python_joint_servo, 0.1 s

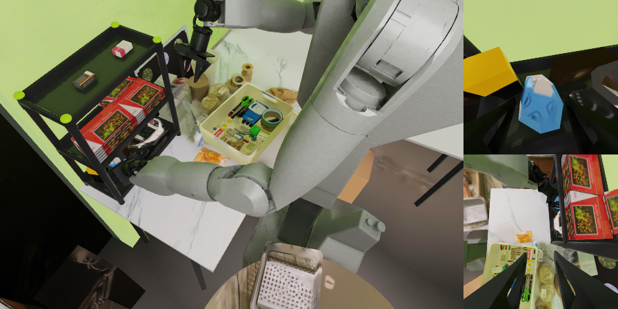R joints -23 -28 40 104 20 -45 71, 513 7 358, 10 54 -84, 99 -9 6, 45. L joints 14 16 -14 -51 11 9 13, 689 280 69, 77 -20 -60, -26 -97 -1, 85. Camera 47 654 1022, 25 -52 -82, -90 -44 0
right.servo_j([-0.409, -0.491, 0.699, 1.819, 0.347, -0.789, 1.235])
right.gripper.move(0.045)
left.servo_j([0.248, 0.280, -0.239, -0.889, 0.200, 0.164, 0.222])
left.gripper.move(0.085)

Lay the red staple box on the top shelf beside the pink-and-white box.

right.servo_j([-0.369, -0.501, 0.715, 1.813, 0.373, -0.780, 1.203])
right.gripper.move(0.046)
left.servo_j([0.149, 0.282, -0.208, -1.003, 0.219, 0.173, 0.174])
left.gripper.move(0.086)
